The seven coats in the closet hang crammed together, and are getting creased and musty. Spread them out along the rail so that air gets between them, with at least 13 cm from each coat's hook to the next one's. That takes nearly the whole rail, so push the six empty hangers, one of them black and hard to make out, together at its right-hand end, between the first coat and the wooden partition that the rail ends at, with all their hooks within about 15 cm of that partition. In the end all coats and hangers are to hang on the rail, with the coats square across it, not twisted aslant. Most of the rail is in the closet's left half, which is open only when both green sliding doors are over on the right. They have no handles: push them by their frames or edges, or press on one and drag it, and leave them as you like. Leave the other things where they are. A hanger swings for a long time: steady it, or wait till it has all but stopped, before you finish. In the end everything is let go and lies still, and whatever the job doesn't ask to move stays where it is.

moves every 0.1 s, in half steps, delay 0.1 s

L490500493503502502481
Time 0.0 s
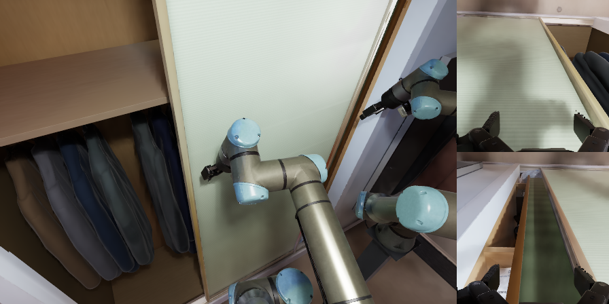C542 R656656483477588541412500452087 L496658400478589539412499452088

L479498489506504502481
L472498484509506504482
L471498486509508504500
L472500484509508504500
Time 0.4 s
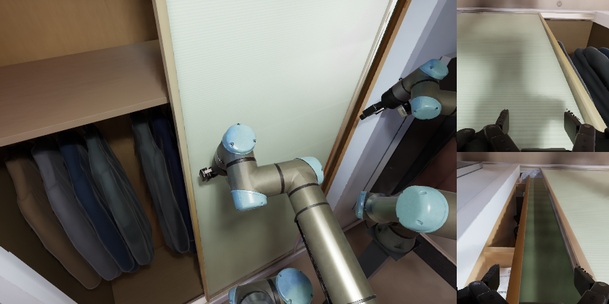C542 R656656483477588541412500452087 L492658398477587544411500455069

L480500490506506502500
L480500490506504502481
L479500489506504502481
L472500484508506503482
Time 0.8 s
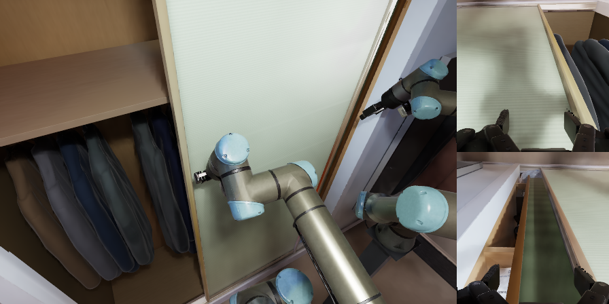C542 R656656483477588541412500452087 L488658396478585548409500458061

L473500487508508503500
L471500486509508504500
L479500489506504502500
L480500490506504502481
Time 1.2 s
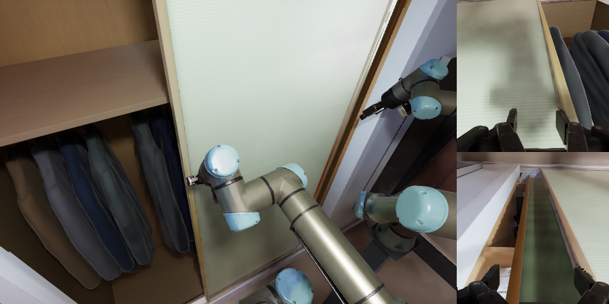C542 R656656483477588541412500452087 L483657393478581554408501462050

L478498490508506503481
L471498486509506504482
L472500484509506504500
L472500484508506503500
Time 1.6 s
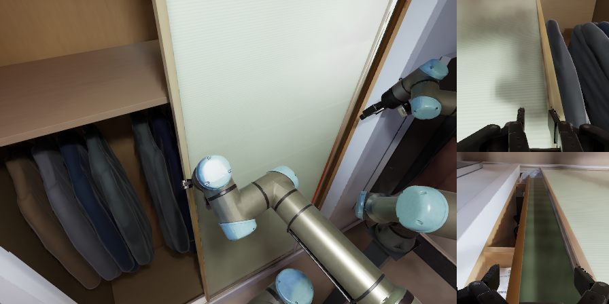C542 R656656483477588541412500452087 L479657391479578559406501465031

L480500490506506502500
L479500491506506502481
L478498490508506503481
L469500485509506504482
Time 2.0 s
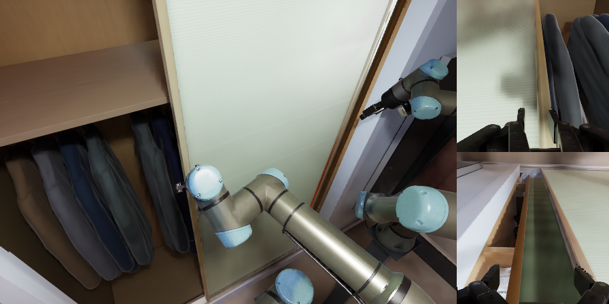C542 R656656483477588541412500452087 L475657389480575563405501469023

L472500484508506503500
L472500484508506503500
L480500490506504502500
L478496493508506503491
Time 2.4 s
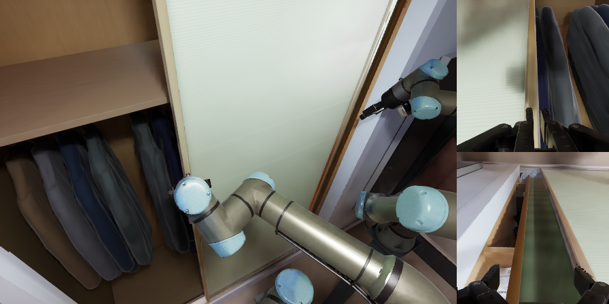C542 R656656483477588541412500452087 L470657386481571567404501472012

L474498495509508504491
L470500495509508504492
L472498506512508503500
L474498514512510503500
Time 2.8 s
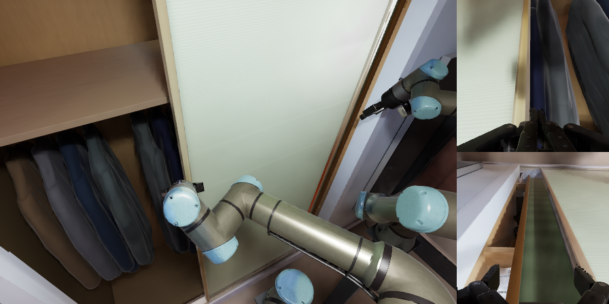C542 R656656483477588541412500452087 L465657385483567572403500476003

L476498518512510503500
L478500519511510502490
L480498523511508502497
L478498526511510502497
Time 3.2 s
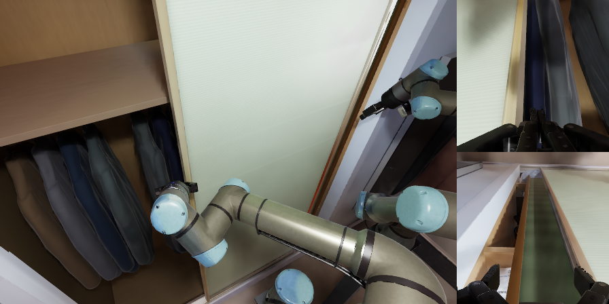C542 R656656483477588541412500452087 L461657388486561578402500482002

L481496526511508502500
L479498525512510500500
L481498526512508500500
L480498527511510502500
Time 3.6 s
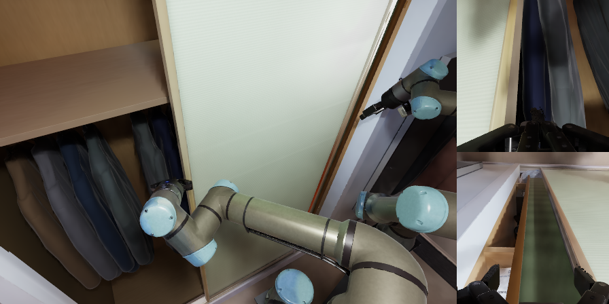C542 R656656483477588541412500452087 L458656393491556583401501488001

L481498526511508502500
L489498528511510502500
L499498531511512502500
L504498524506510502500
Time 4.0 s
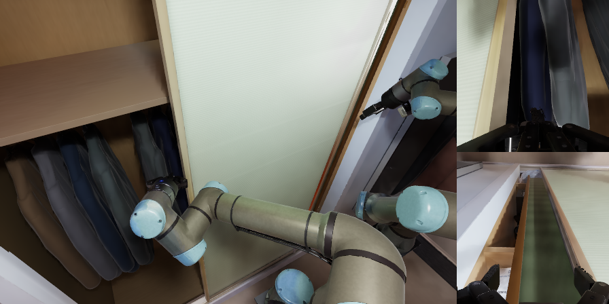C542 R656656483477588541412500452087 L455656398495550587400500494001

L512498518504508500500
L521498516503506499500
L530498520503508499500
L529498518503508499500
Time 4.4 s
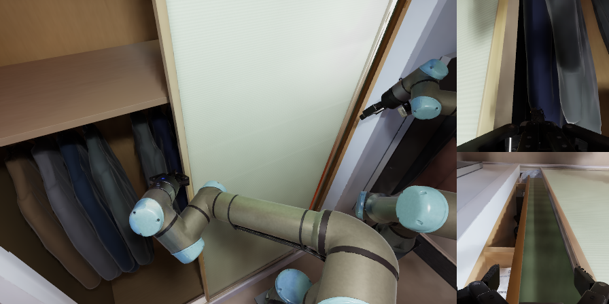C542 R656656483477588541412500452087 L458656401499547588400500499001

L530500517503510499500
L531500518504510500500
L525500514502508501500
L525498514
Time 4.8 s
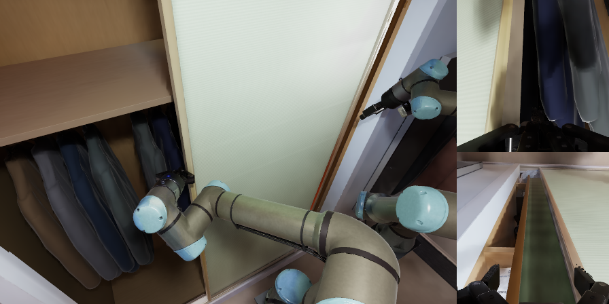C542 R656656483477588541412500452087 L463656404504546589400500505000

L525500514
L531498518501504498500
L530500517
L531500515500504500500
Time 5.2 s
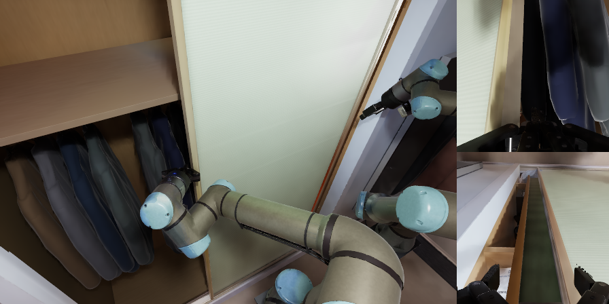C542 R656656483477588541412500452087 L467656407506546589400500507000

L532500516
L531500515500504500500
L530498517
L530498517500504500500
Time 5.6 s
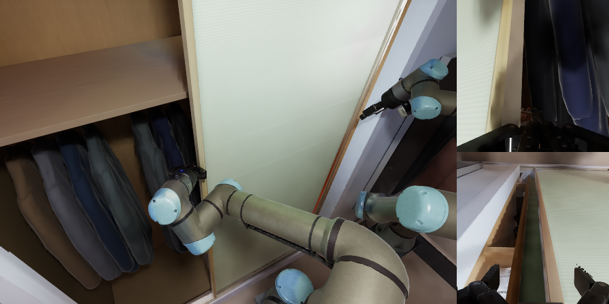C542 R656656483477588541412500452087 L473656409508546589400500509000

L532498516
L531500515502504501500
L531500515
L530500517500504500500
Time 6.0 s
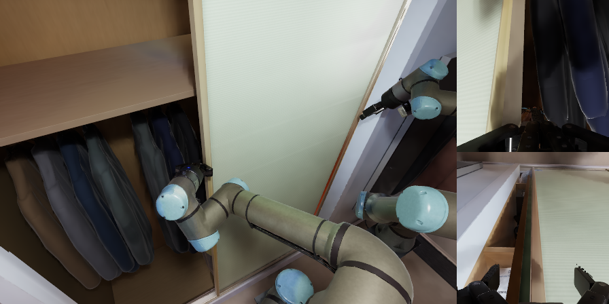C542 R656656483477588541412500452087 L478656412509545589401500510000

L531500515498504499500
L529500514
L531500515
L531500518
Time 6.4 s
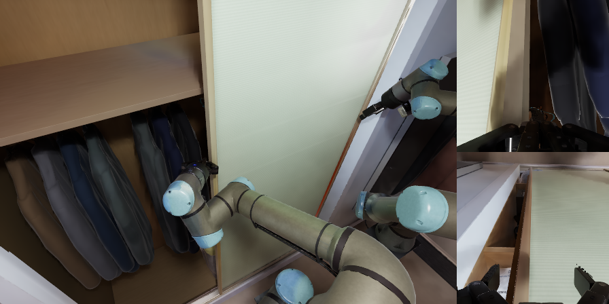C542 R656656483477588541412500452087 L483656415511546588401500512000

L530500517
L531500515
L526500512
L526500512
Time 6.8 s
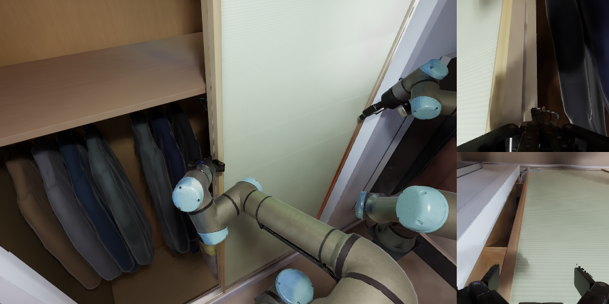C542 R656656483477588541412500452087 L488656418511546588401500512000

L523500512
L527500513
L500500500
hold
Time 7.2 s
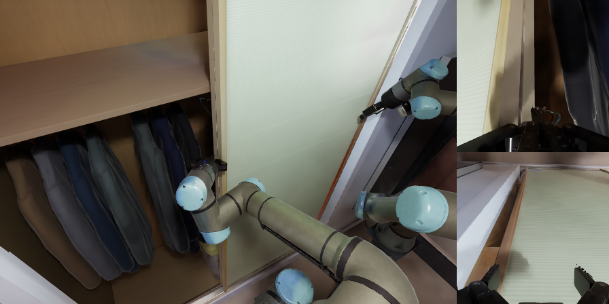C542 R656656483477588541412500452087 L491656419511546588401500512000

L472500484
L484498492
L485498493
hold
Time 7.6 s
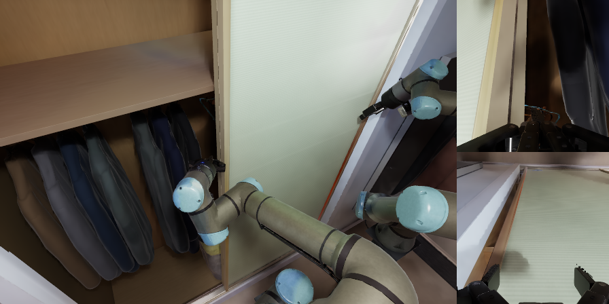C542 R656656483477588541412500452087 L488656417511546588401500512000

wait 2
L508498505
L515498510
L522496514
L521498511
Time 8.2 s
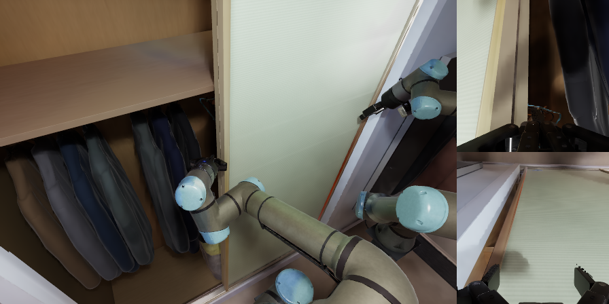C542 R656656483477588541412500452087 L490656418511546588401500512000

L515500507
L508502503
hold
hold
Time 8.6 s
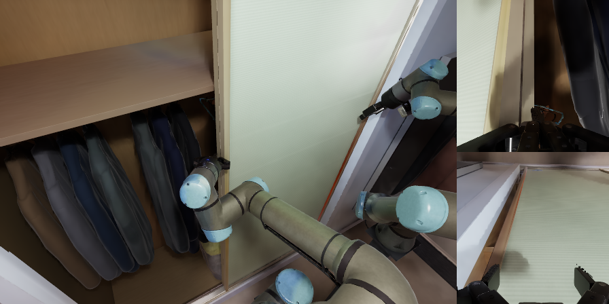C542 R656656483477588541412500452087 L492656420511546588401500512000

L491492496503500499500
L483484494503498499500
L475478491504496500500
L478478490
L478478490503496499500
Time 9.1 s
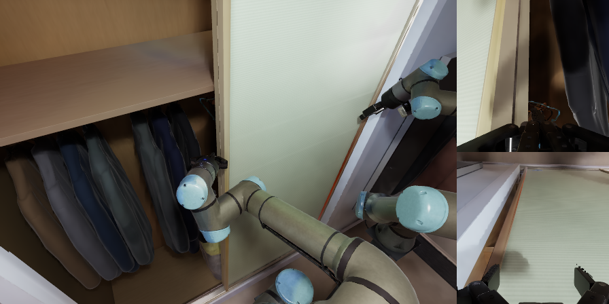C542 R656656483477588541412500452087 L489653418510544589401500511000

L478476490503496499500
L477478492503496499500
L480480494503496499500
L489490498
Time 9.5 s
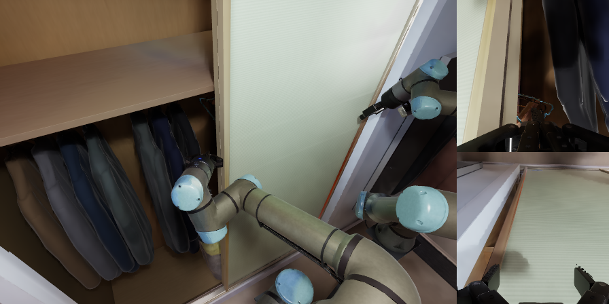C542 R656656483477588541412500452087 L485649417508543590400500508000

L497496498
hold
hold
hold
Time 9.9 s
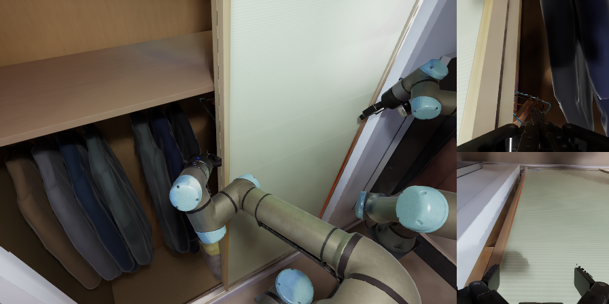C542 R656656483477588541412500452087 L484648416507542590400500508000

hold
L479490515502496501500
L418462549507482504500
L342430593513466506500
L286412624521454504500
L275414626527452503500
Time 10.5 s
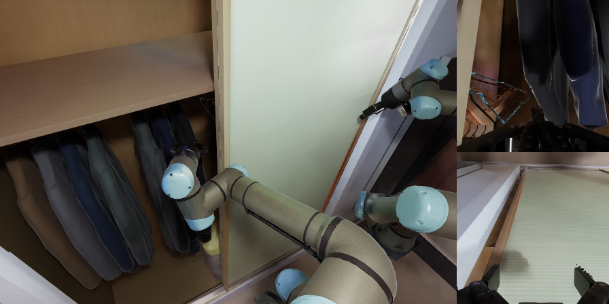C542 R656656483477588541412500452087 L461637430490535593401497490000

L302432608528458501500
L366456571522472500500
L438484534510486499500
L486498507
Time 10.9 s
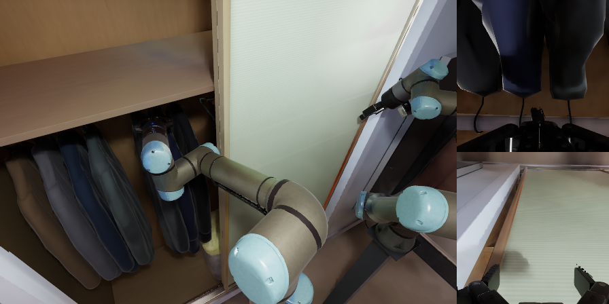C542 R656656483477588541412500452087 L434628444471523593404500471000

hold
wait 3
L498504511
L493508522
L492510531501502498500
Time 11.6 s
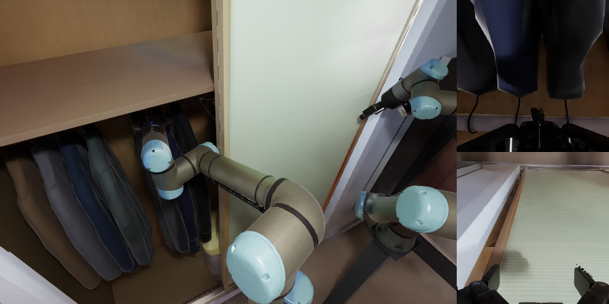C542 R656656483477588541412500452087 L433628446470523593405500469000

L489510531
L492510531
L491512532
L492512531
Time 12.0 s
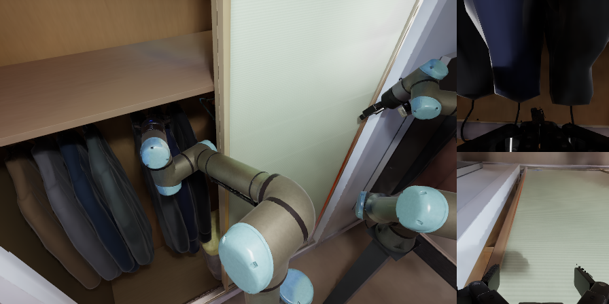C542 R656656483477588541412500452087 L432630451471522593405500470000

L494508524
L492504523
L490500527
L488500533
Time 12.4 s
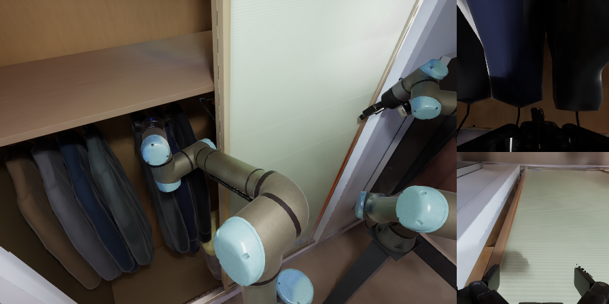C542 R656656483477588541412500452087 L430631456471522593405500470000

L490502534
L490502534
L488502533
L491502521
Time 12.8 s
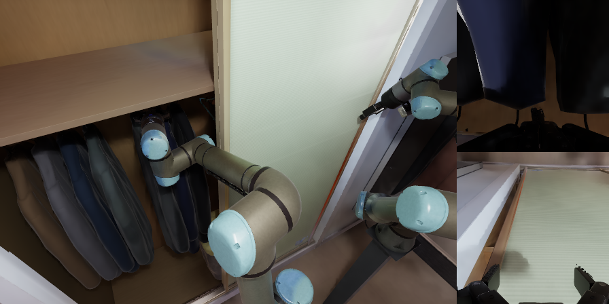C542 R656656483477588541412500452087 L429631462471522593405500470000

L506502516499506497500
L522502514499512497500
L530502517502516497500
L528502516502514497500
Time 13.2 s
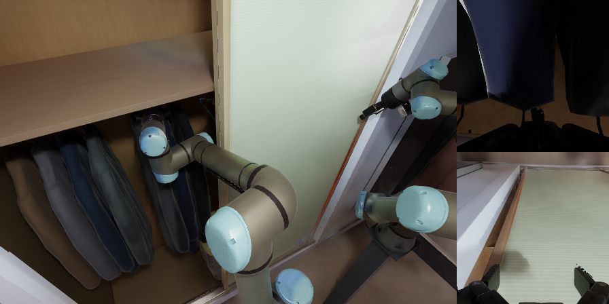C542 R656656483477588541412500452087 L431631465476523594403501475000

L521502511502510497500
L523500512501510498500
L526502515501512498500
L531502518502516497500
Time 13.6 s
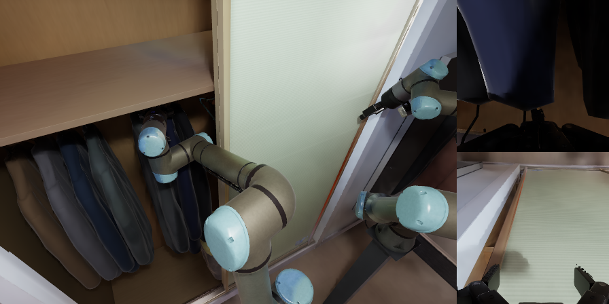C542 R656656483477588541412500452087 L435631467483522596402503481000

L531502518502516497500
L523502512502512497500
L521500511501512498500
L525500514502514497500
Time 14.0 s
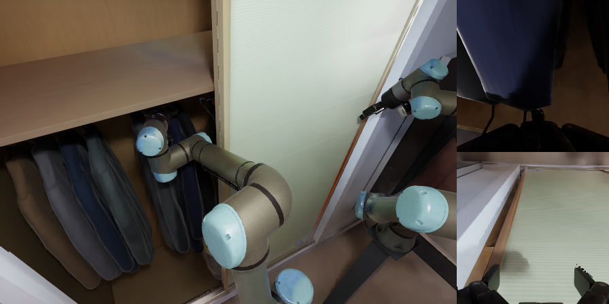C542 R656656483477588541412500452087 L440632469491521597401505490000

L530502517502516497500
L523504512502512497500
L525502514501512498500
L526502515501514498500
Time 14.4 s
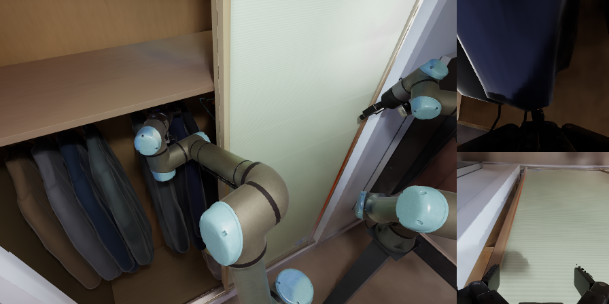C542 R656656483477588541412500452087 L444632471500520598400507499000

L531502518502516497500
L523502512502512497500
L525500514500512496500
L527500513499514497500
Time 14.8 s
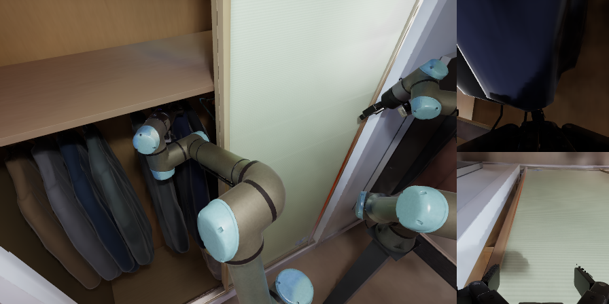C542 R656656483477588541412500452087 L449632474508519598401508507000

L531502515500516496500
L531502515502516497500
L530502517502516497500
L530500517501516498500
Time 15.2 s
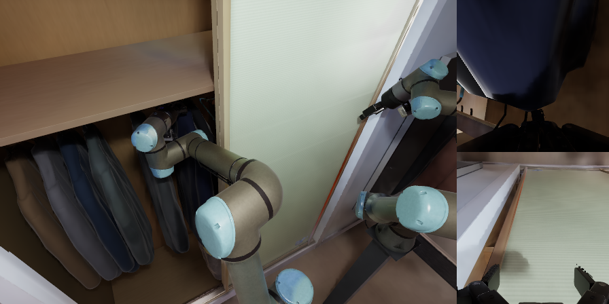C542 R656656483477588541412500452087 L454632476518518597402511516000

L520502510499510497500
L508502505
hold
hold
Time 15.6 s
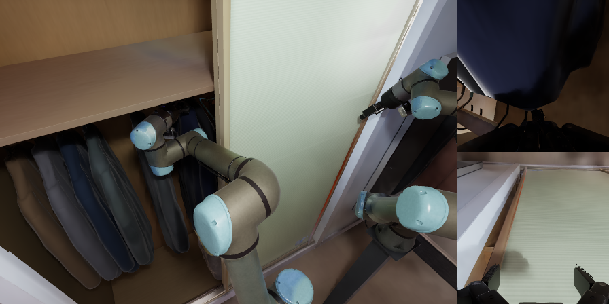C542 R656656483477588541412500452087 L457632478523517596403512521000

hold
hold
L495502490499500502500
L490502479501498503500
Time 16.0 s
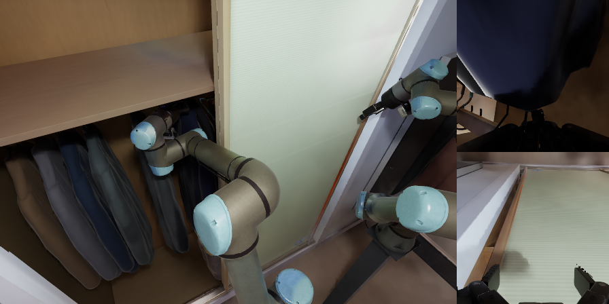C542 R656656483477588541412500452087 L457632478523518596403512522000

L486500470500496504500
L487496468
L486496467500496504500
L485500469500498504500
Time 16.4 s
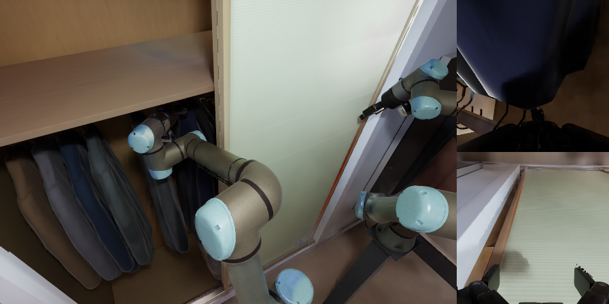C542 R656656483477588541412500452087 L455632473522518596403510520000

L485500469498498506500
L490498479
L488496478501494503500
L485494479501490503500
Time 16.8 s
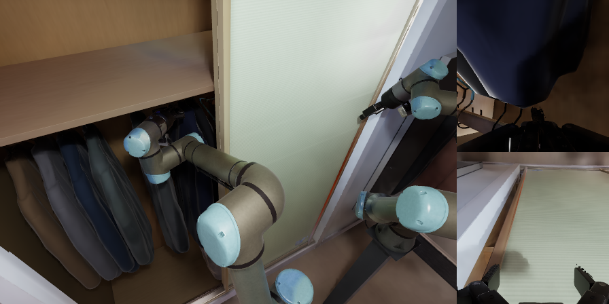C542 R656656483477588541412500452087 L453632468520520596402508519000

L477492473501488503500
L479490474499488502500
L477492473499488502500
L478492471499488502500
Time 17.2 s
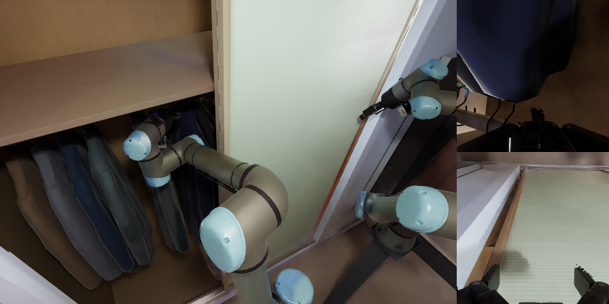C542 R656656483477588541412500452087 L449631464513520597401506512000

L477494473498490503500
L486494481499492502500
L485494483499492502500
L483494479499490502500
